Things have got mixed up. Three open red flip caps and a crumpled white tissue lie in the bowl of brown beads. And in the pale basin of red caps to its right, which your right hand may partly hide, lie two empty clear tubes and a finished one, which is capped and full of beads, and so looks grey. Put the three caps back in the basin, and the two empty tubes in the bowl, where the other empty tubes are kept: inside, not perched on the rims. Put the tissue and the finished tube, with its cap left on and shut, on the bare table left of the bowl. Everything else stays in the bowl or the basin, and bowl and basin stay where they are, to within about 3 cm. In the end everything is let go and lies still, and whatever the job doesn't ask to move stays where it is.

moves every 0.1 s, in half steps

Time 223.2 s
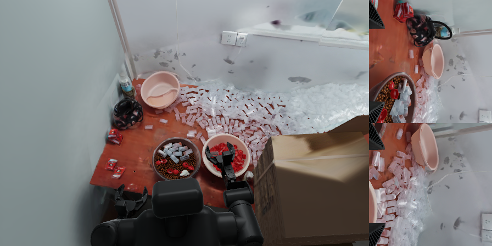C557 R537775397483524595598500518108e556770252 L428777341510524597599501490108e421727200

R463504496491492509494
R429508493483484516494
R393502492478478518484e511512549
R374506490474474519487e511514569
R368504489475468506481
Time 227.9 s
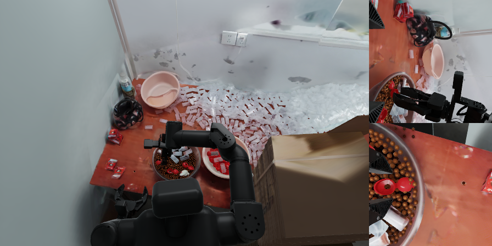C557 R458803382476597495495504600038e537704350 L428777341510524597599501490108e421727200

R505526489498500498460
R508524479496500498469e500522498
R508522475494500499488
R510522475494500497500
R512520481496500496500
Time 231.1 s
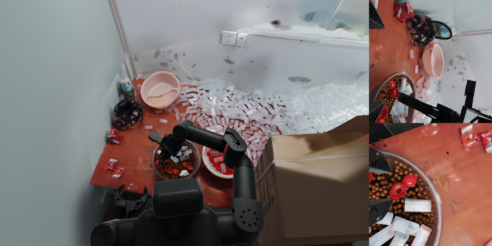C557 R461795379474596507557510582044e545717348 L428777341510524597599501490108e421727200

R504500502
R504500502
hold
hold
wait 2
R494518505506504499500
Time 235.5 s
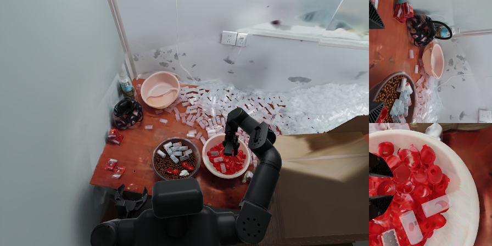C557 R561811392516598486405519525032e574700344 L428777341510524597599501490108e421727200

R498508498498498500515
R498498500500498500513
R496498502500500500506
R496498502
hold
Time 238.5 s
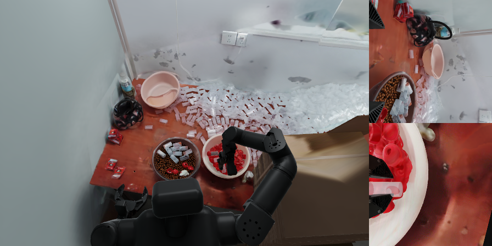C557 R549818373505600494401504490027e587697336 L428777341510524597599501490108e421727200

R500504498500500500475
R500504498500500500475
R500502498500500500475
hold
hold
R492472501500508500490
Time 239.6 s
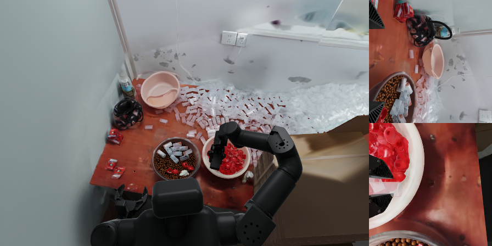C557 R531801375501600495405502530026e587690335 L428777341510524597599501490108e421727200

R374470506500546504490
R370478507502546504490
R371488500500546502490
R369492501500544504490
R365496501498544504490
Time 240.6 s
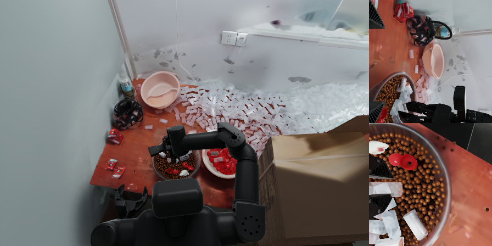C557 R470799380491600499469499595026e545701350 L428777341510524597599501490108e421727200

R449534495494530505490
R477540492496512502490
R496526496498504500515
R495508494498500500515
R495500494500498500513
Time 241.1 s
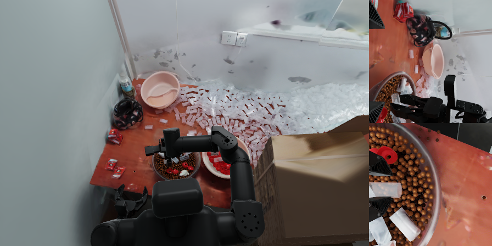C557 R465805380489599498479500598035e539709349 L428777341510524597599501490108e421727200

R496500498500498500506
R498500498
Re504508500
Re504508500
R500500496
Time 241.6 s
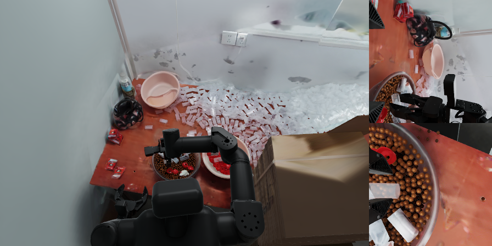C557 R465805379489599497478500598041e539709349 L428777341510524597599501490108e421727200

hold
hold
hold
hold
hold
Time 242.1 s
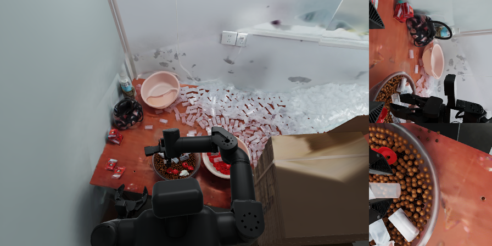C557 R465805379489599498478500598041e539709349 L428777341510524597599501490108e421727200

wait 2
R510478499496514500500
R520456500492526499500
R537458504488538499500
R551472505484548498500
R563492504481552494500
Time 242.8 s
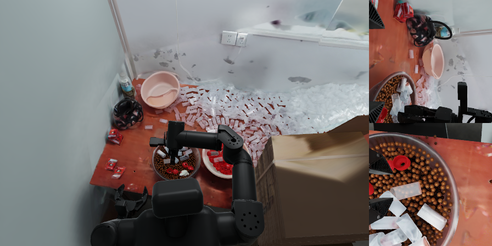C557 R475798379491599490510511599041e543709349 L428777341510524597599501490108e421727200

R562504500481552494500
R564510496481552494500
R564512496479554492500e508478503
R557504509485544489500
R552500519493536489500
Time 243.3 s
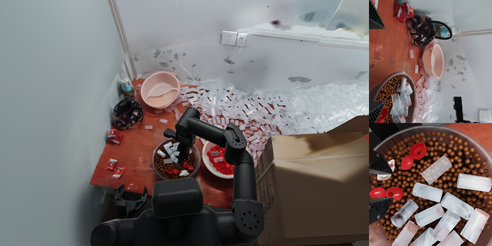C557 R489800378491597478549523584041e545710349 L428777341510524597599501490108e421727200

R527500505495518494500
R513500509500506498500
R500498504
hold
hold
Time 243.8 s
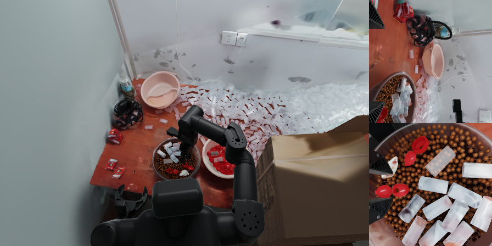C557 R493800378491597477556524580041e547710349 L428777341510524597599501490108e421727200

hold
R500516500507504513500
R500534498514510525500
R507550487512512525500
R498554482510508523500e584530474
R492546483505502514500e545510486
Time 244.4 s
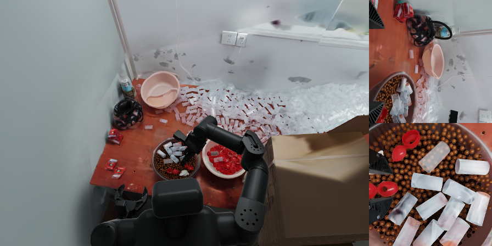C557 R491809378472595489557525578041e564718345 L428777341510524597599501490108e421727200

R503540488502500502500
R495520494500500502460
R499512494498500500460
R500504498500500500471
R500502498500500500474
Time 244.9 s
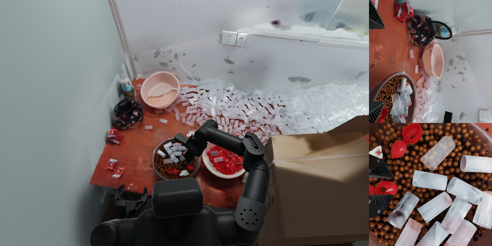C557 R491813377471595490557526578027e565719344 L428777341510524597599501490108e421727200

R500502498500498500474
R500502498500500500474
hold
hold
hold
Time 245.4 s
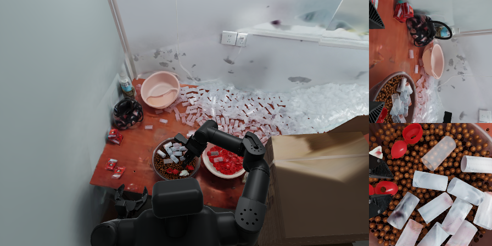C557 R491813377471595490557526578027e565719344 L428777341510524597599501490108e421727200

hold
R512468503502494498490
R525436506504488498490
R552408515510474495490
R576398515511464493490
R597424507515452489490e561396484
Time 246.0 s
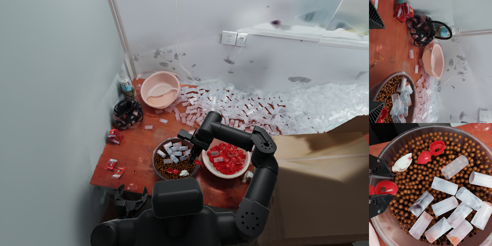C557 R503796378477597489538520590027e574706343 L428777341510524597599501490108e421727200

R611454501517442486490e569400469
R621490488513438485490
R619510484509440485490
R616532477504440483490
R613542479505440485490
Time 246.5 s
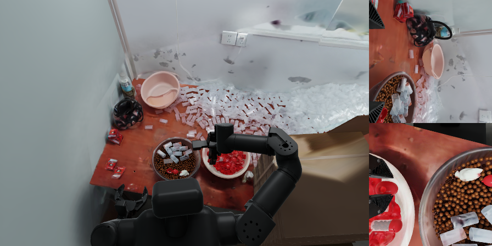C557 R531797376495599491484508598027e589692334 L428777341510524597599501490108e421727200

R608550475501440486490
R604552476499440486490
R585554482497446486490
R569556487495450486490
R537550492497468492490
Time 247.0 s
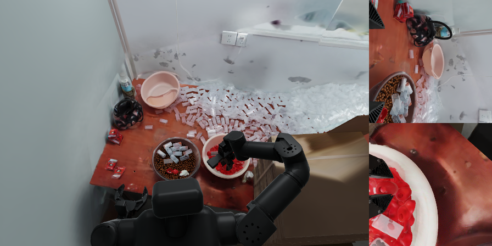C557 R552810371511599491439513578027e595692329 L428777341510524597599501490108e421727200

R518548494498488496490
R504528498498496498515
R502510498498498498515
R498502502500500500513
R498500502500500500505
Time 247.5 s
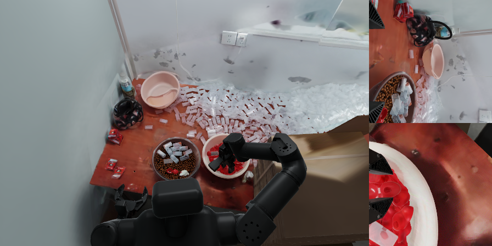C557 R553815371512599490436515576040e593693330 L428777341510524597599501490108e421727200

hold
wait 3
R495476507502506498500
R489452511504512498500
R471446535512528497500
R463456550515542492500
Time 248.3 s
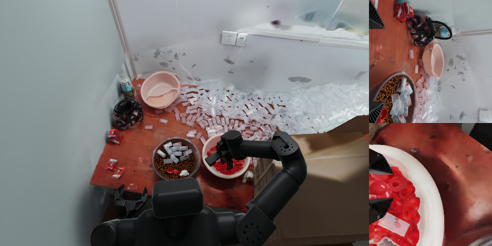C557 R550807375514599492451514586041e592691331 L428777341510524597599501490108e421727200

R451478555517544492500
R451498553516544494500
R462506540512536495495
R467506533510528495495
R481506516506514497500
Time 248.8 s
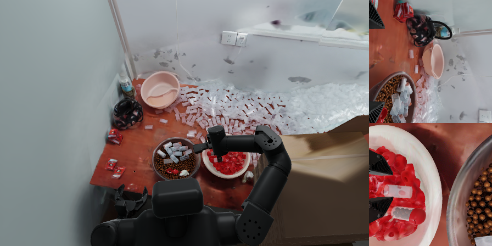C557 R542805386518598499481505598038e580694340 L428777341510524597599501490108e421727200

R492504505
hold
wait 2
R516516500504512502500
R530530503508524503500
R532542499506522501500
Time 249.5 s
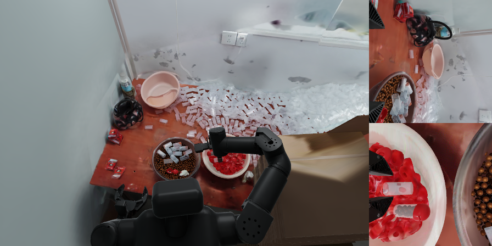C557 R544810387517599502492500600036e581698340 L428777341510524597599501490108e421727200

R524546500504516502500
R516544496502508500500
R514538497
R504522498500500500465
R500508500500500500465
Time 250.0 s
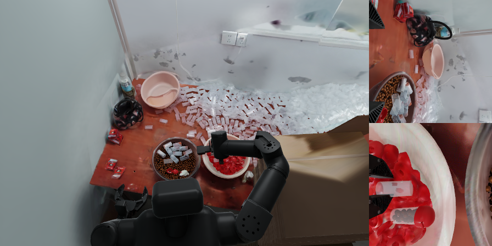C557 R547818387517599503497498600028e582704339 L428777341510524597599501490108e421727200

R500502500500500500474
R500500500500500500474
R500500500500500500474
hold
R490470499498498502490
R482440498
R454416500499496506490
R430410499497494510490
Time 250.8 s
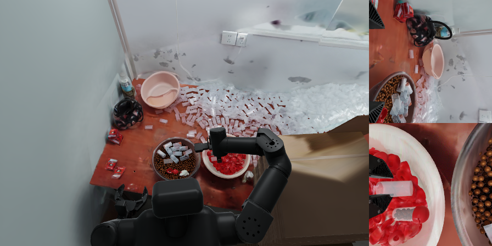C557 R540806385514599500495501600027e581699340 L428777341510524597599501490108e421727200

R401434499495492513490
R383460497495490515490
R376490490493490515490
R376508488493490515490
R392532486491490515490
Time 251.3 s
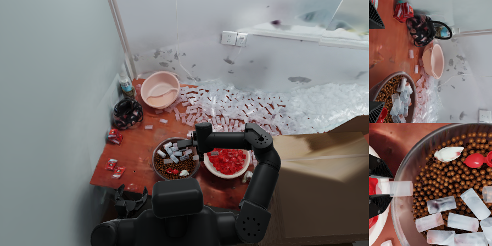C557 R514800384503600496488505599027e571698345 L428777341510524597599501490108e421727200

R408546489491490515490
R453552492495496509490
R483548496
R500528498500500502515
R500512496500500500515
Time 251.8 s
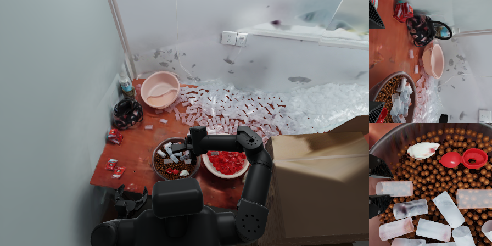C557 R502811382495600492483507598032e564706347 L428777341510524597599501490108e421727200

R502502500500500500513
R502500500500500500506
hold
hold
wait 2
R502472504
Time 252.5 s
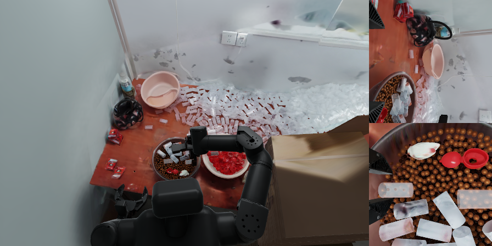C557 R502810382495600492483507598041e565705347 L428777341510524597599501490108e421727200

R503444506
R484416502503504506500
R465404491505508510500
R431438473505510514500
R405478455506512518500
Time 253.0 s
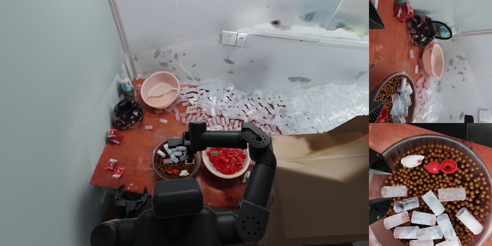C557 R493794379488599496490503599041e566700346 L428777341510524597599501490108e421727200

R395506434504510518500
R395508432502510516500
R410506440499508514500
R425506451499506512500e466534503
R459504472499502508500e482508502
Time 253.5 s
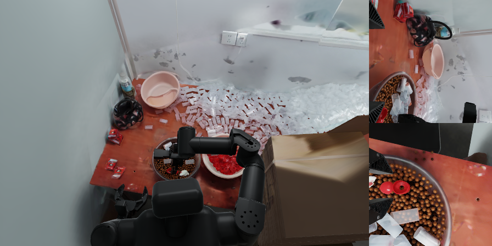C557 R473796366477597500498500600041e558713347 L428777341510524597599501490108e421727200

R485500495
hold
hold
hold
R492528501
R484556500
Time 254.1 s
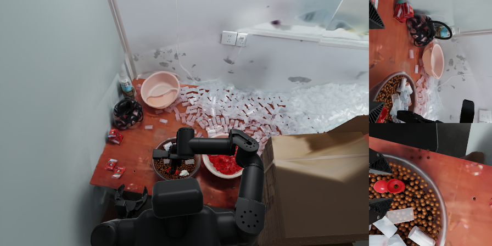C557 R470799366475597500498499600041e557714347 L428777341510524597599501490108e421727200

R485566489
R487560489e478514500
R491534495498500498460e484498504
R500512500500500498460
R501506494498500498470
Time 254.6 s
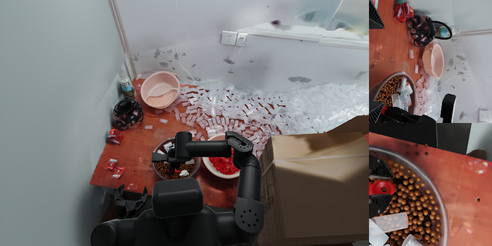C557 R468807367475597501498499600027e554717347 L428777341510524597599501490108e421727200

R501506490498498498475
R501506490498498498475
R501506490498500498475
R499506490
R499506490
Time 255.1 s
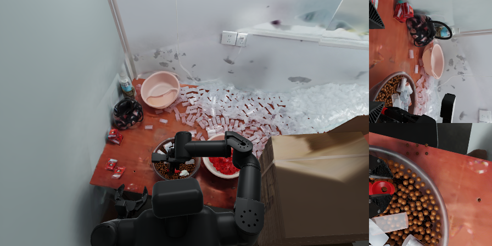C557 R468807367476597501498499600027e554716347 L428777341510524597599501490108e421727200

R499506490
R501506490
R513476491498496498490
R525446492498494496490
R559426512501490494490
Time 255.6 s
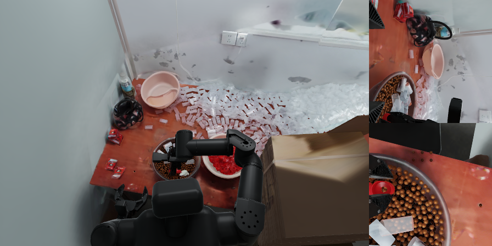C557 R473801364478597497494501600027e557712347 L428777341510524597599501490108e421727200

R587424526503486492490
R614458533505486489490e577410485
R622490532505484489490e578428474
R632516533503484486490
R629526530501486488490
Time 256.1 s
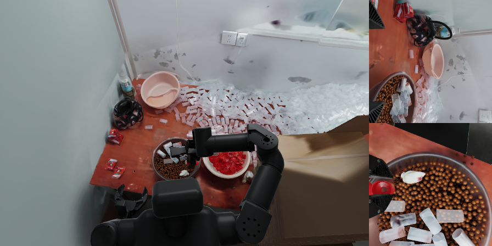C557 R500795372486599497479500598027e575695343 L428777341510524597599501490108e421727200

R627532528499486488490
R627534526499486488490
R625534528499486490490
R627534528499486490490
R615546525499486488490
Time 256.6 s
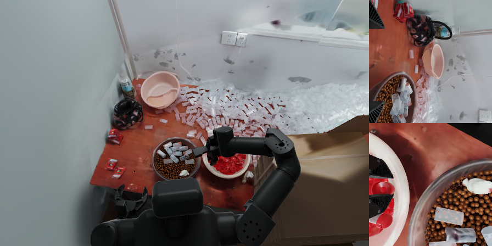C557 R531804379496600496464503593027e588693335 L428777341510524597599501490108e421727200

R598556521497484486490
R555556509497490492490
R520554500498498496490
R499532494498498498515
R500512496500498498515
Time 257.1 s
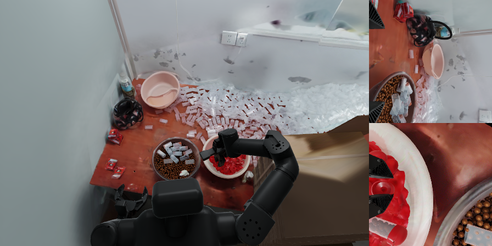C557 R541815381502600494459506591031e588697335 L428777341510524597599501490108e421727200

R498502500500498500513
R498502500500500500506
hold
hold
hold
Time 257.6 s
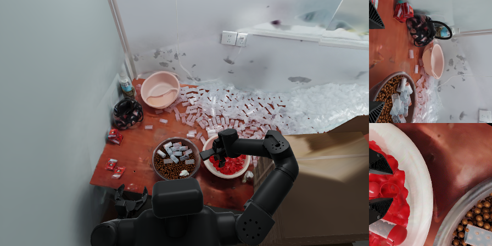C557 R541815381502600494459506591041e588696335 L428777341510524597599501490108e421727200

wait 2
R499476506500504500500
R495452513502508500500
R485448552508522499500
R478460581508534499500
R476480581508530499500
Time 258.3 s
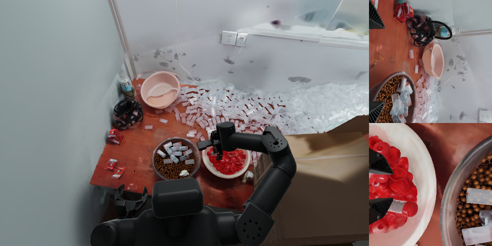C557 R538806391502600497476503597041e584694337 L428777341510524597599501490108e421727200

R480498566506524497500
R489506533502512498500
R495502511
hold
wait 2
R500528500
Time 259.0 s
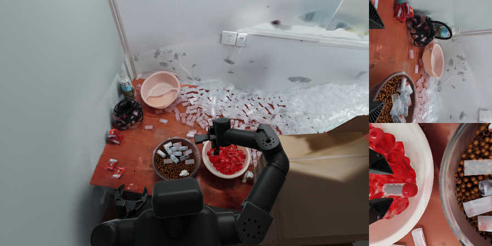C557 R536807398503600499484502599041e579697341 L428777341510524597599501490108e421727200

R502558500
R502566496
R502560496
R502534498500500500460
R500514496500500500460
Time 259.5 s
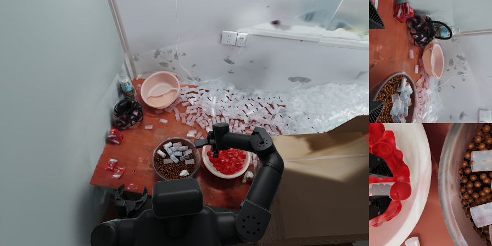C557 R537819397503600499484502599028e576703342 L428777341510524597599501490108e421727200

R500502500500500500471
R500500500500500500475
R500500500500500500475
R500500500500500500475
R492468497500500504490
R483434496499498508490
R453408494502498516490
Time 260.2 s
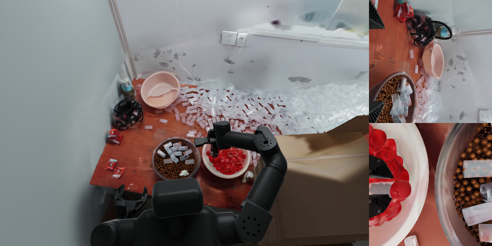C557 R534812396499600497483502599027e579700341 L428777341510524597599501490108e421727200

R424400487502498520490
R401414475502496520490
R391430472502494520490
R384448465500494520490
R378458466502496520490
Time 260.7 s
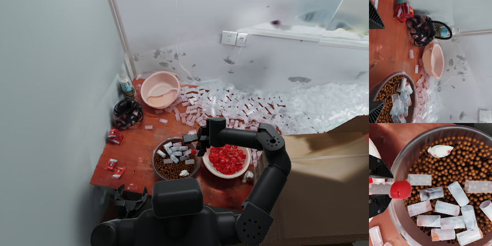C557 R508794388481598498481499598027e579694341 L428777341510524597599501490108e421727200

R376468462502496520490
R375476456500494518490
R375478456500494518490
R373478456500494518490
R375478458500496518490
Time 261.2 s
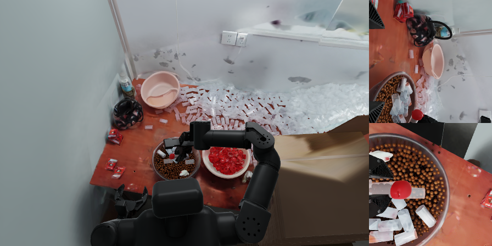C557 R476788378465593497478494597027e569697345 L428777341510524597599501490108e421727200

R375478458500496518490
R375488458500496520490
R373496458500496520490
R375518456498496518490
R375530458500496518490
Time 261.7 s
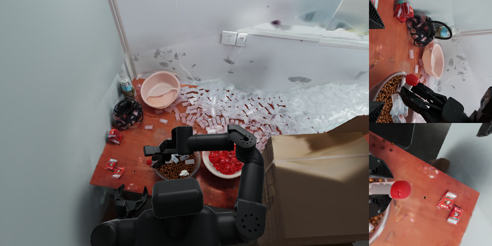C557 R444787369449586497476490597027e553707349 L428777341510524597599501490108e421727200

R390558460500496518490
R398576464498496516490
R421604471497498512490
R431614477499498510490
R454618482499498506490
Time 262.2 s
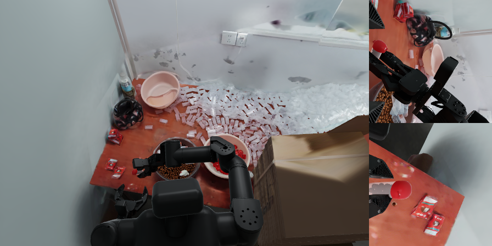C557 R421809363438579496475485596027e538725345 L428777341510524597599501490108e421727200

R464614485499500506490
R481590490
R489566491
R492530497498498500515
R498512496498498500515
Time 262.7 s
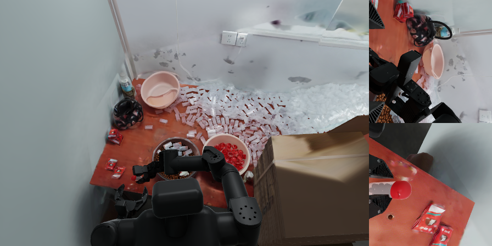C557 R417825361437577495475486596031e531735340 L428777341510524597599501490108e421727200

R500502500500500500513e503512494
R500500500500500500505e503512494
hold
hold
R500500504
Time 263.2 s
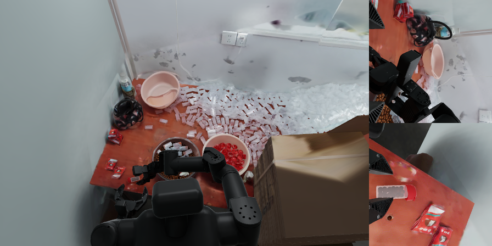C557 R417825361437577495475486596040e531736339 L428777341510524597599501490108e421727200

hold
hold
hold
hold
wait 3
R516472500 L502500500498502502500
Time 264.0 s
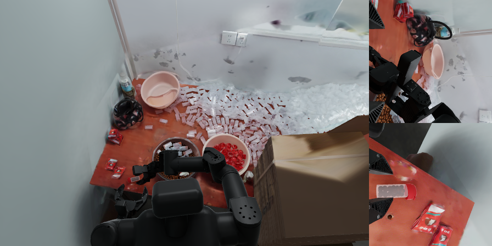C557 R417825361437577494475487596040e532735340 L428777341510524596599501490108e420727201

R532444503 L504502502
R550410515502500500500 L515506507495512513500e429496513
R560394516504500498500 L525512510490522521500e402498522
R569392529505500491500 L544510516489536531493
R576396537505498485500 L548514521488540539493
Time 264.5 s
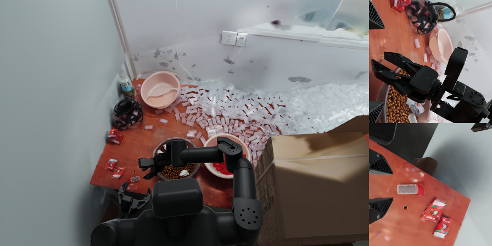C557 R433804364441581494475488596040e547722346 L435781342522536591594517470106e404728206

R585408548504498482500 L553512525492544541490
R589416552506500477500 L557508527494548541493
R600434553506500475500 L559512524496548541492
R603442550506498477500 L559510526498548538495
R615462549504498478500 L559514526498550538493
